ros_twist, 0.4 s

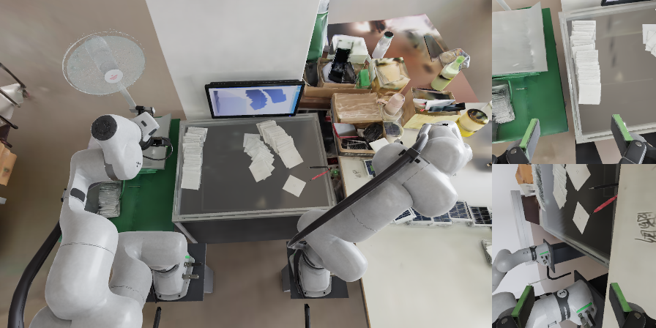R 322 -573 197, -1 89 -46, 1 -46 -89, 91. L 380 321 380, 42 -3 -91, -6 -100 1, 91. Camera -166 -30 1246, 46 0 -89, -2 -100 -1

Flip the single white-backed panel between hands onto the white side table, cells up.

right_twist: {linear: {x: 0.000, y: 0.000, z: 0.000}, angular: {x: 0.00, y: 0.00, z: 0.00}}
right_gripper: {position: 0.091}
left_twist: {linear: {x: 0.157, y: -0.275, z: -0.079}, angular: {x: 0.03, y: 0.22, z: -0.26}}
left_gripper: {position: 0.091}
